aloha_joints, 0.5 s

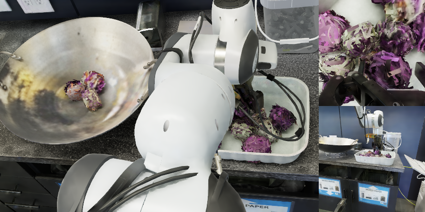R joints -15 53 10 -68 -11 122 38, 754 -120 65, 0 -1 -100, 67 74 0, 78. Camera 158 -196 873, 56 29 -78, 20 -96 -21
[-0.270, 0.933, 0.171, -1.183, -0.183, 2.121, 0.657, 0.89]

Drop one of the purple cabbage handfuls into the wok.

[-0.262, 0.931, 0.160, -1.196, -0.200, 2.148, 0.674, 0.18]
